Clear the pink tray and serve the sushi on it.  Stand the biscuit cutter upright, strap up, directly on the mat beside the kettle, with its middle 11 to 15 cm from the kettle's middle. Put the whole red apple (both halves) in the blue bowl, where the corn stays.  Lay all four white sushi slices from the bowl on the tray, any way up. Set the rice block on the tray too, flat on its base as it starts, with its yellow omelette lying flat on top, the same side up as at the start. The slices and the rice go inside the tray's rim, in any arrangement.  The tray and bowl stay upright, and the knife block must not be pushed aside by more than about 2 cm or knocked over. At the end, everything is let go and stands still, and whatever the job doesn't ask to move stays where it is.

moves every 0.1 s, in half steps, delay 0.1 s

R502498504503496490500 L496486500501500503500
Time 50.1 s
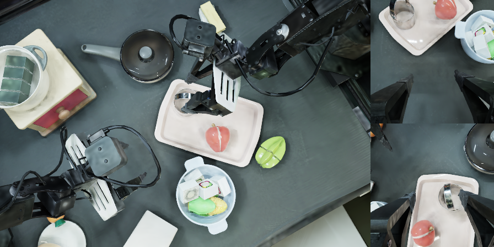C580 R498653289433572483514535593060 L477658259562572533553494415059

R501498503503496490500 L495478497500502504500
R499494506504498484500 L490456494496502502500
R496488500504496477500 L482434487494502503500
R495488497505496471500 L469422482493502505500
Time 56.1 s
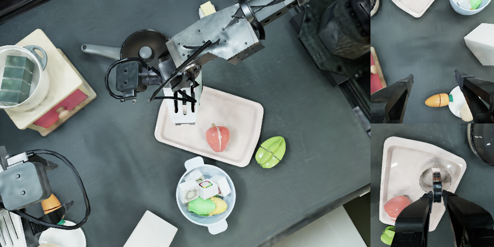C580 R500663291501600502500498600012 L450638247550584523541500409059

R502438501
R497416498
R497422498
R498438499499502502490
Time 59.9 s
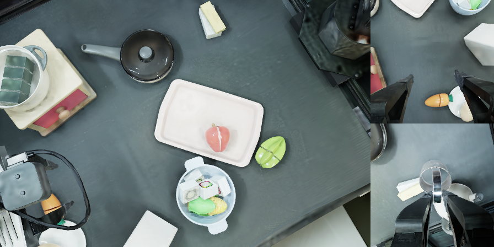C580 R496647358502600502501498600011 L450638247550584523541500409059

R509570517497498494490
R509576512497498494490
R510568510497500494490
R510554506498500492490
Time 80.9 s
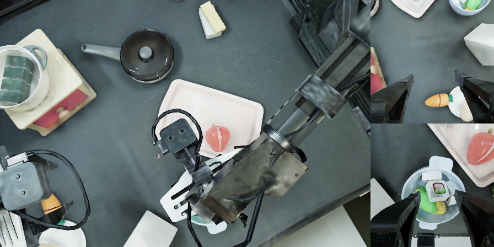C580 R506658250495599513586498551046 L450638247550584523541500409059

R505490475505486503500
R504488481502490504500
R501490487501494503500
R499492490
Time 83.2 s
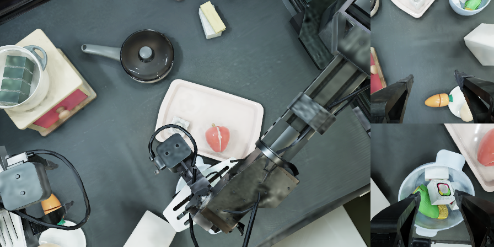C580 R506666247495599513581496559046 L450638247550584523541500409059

R495510509
R497508510
R499508511
R499508511
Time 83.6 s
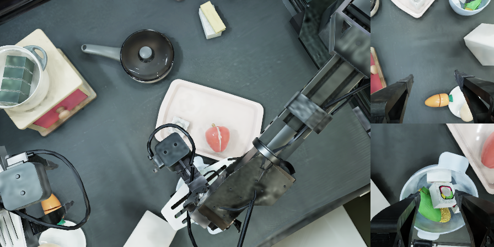C580 R505667247495599512581497558046 L450638247550584523541500409059

R499508511
R499508511
R500508509
R499506506
R501504503
hold
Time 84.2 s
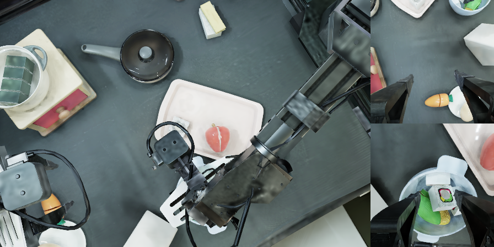C580 R505667248495599512582497558046 L450638247550584523541500409059

R501518503
R499532506
R497534505
R495526504
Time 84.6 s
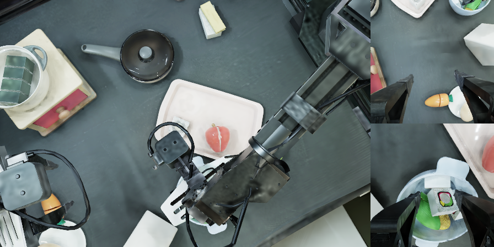C580 R505671248496599512582496558046 L450638247550584523541500409059

R496514502
R499506502
R498500499502500501460
R499498502502500501460
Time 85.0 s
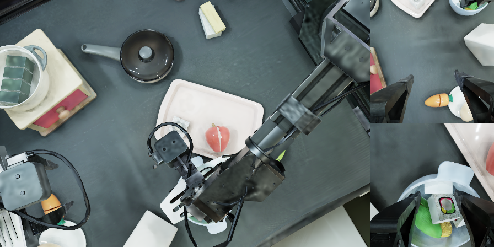C580 R504673249496599512582496558041 L450638247550584523541500409059

R500500500500500500464
R498500499499500502465
R500500500500500500465
R498468495498500503490
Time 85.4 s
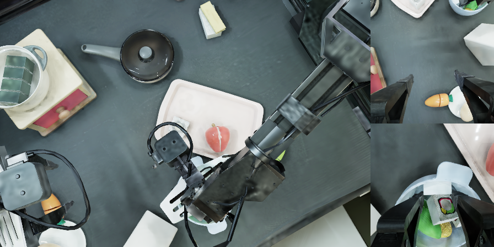C580 R504673249496599512582496558036 L450638247550584523541500409059

R496438491495500504490
R499412490494500506490
R498392487493500505490
R502408492495498504490
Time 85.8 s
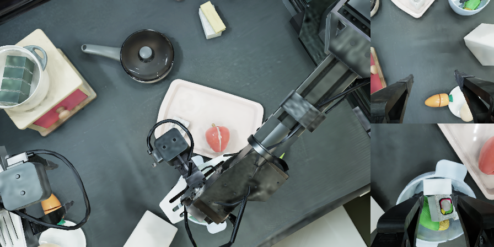C580 R505667250496599513582495557036 L450638247550584523541500409059

R507428495499496502490
R504450493
R502462488
R501470487495496504490
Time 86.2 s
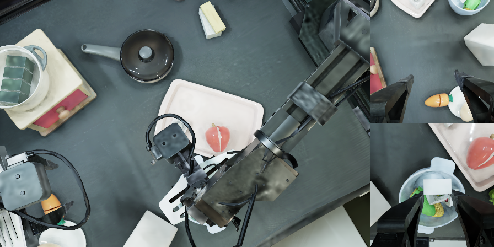C580 R505660251498599515583493556036 L450638247550584523541500409059

R501472487494496503490
R501470487494496503490
R500476488495498504490
R499486493
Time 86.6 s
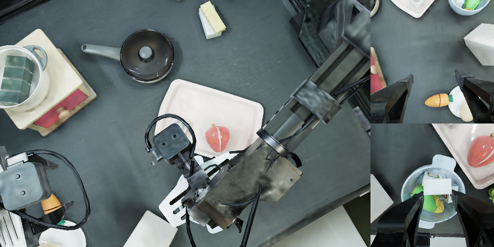C580 R505658249496599513582495557036 L450638247550584523541500409059

R501494498
hold
hold
hold
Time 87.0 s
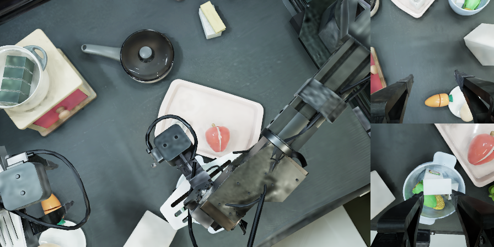C580 R505656249495599513582497558036 L450638247550584523541500409059

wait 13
R497494517495494493490
R496486532489488487490
R485486558487490486490
R477490577486492488490
R480494580488492489490
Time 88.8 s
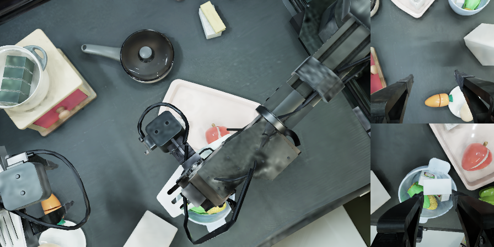C580 R505654255501600507577495564036 L450638247550584523541500409059

R486500582487490486490
R492504583487490486490
R495506582487490486490
R516508578485488482490
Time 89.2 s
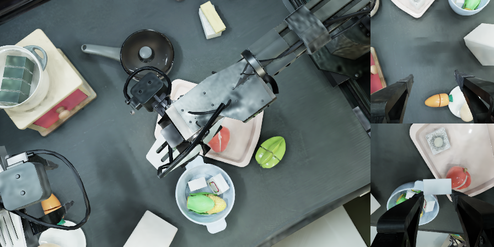C580 R502654269508600500572494569036 L450638247550584523541500409059

R536510571482484478490
R540508555484488479490
R543526545486488480490
R546544540484486479490
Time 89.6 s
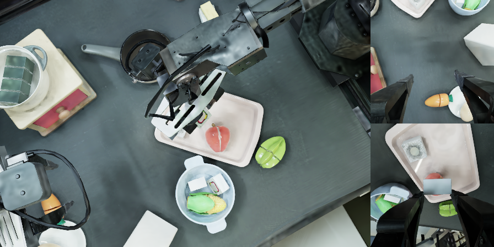C580 R507654281519598492564494576036 L450638247550584523541500409059

R547552538484486479490
R533562535488492481490
R520566525488494484490
R512568519492494486490
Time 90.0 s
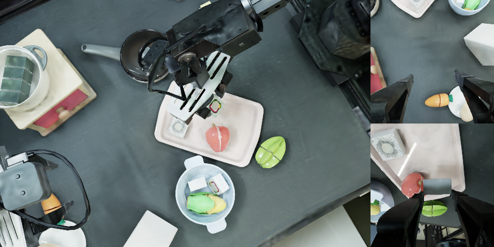C580 R514662287529595486557495582036 L450638247550584523541500409059

R512566516494496485490
R510554510496498486490
R508546507499500490490
R509544505499502493490
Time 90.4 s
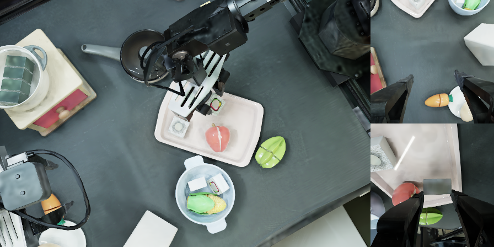C580 R515669289533593484554496584036 L450638247550584523541500409059

R508542502499502493490
R508540502499502493490
R508532502499502493490
R508526502499500493490
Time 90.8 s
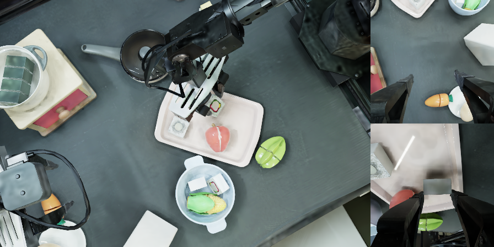C580 R515673289533593484554496584036 L450638247550584523541500409059

R506520501499500493490
R500514500499502497490
R490508497497502501490
R490508497
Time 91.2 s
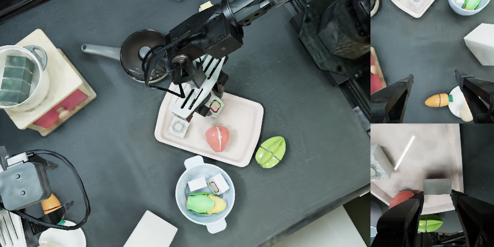C580 R515673289533593483554496584036 L450638247550584523541500409059

R494508499
R496508500
R497508498
R497508498
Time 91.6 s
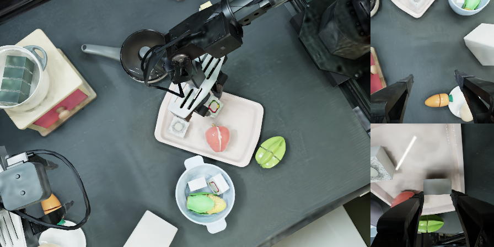C580 R514673289532593482554497584036 L450638247550584523541500409059

R500508500
R500506500
R500506500
R500506500
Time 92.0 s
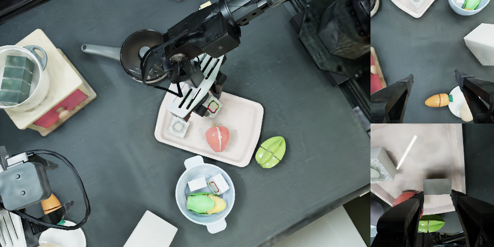C580 R514673289532593482555497584036 L450638247550584523541500409059

R500504500
R500504500
R500504500
R501506503
R501506503
R500504500
R503506499
hold
R499504502
R500504500
R500504500502500501514
R500504500502500501510
R500504500500500500509
hold
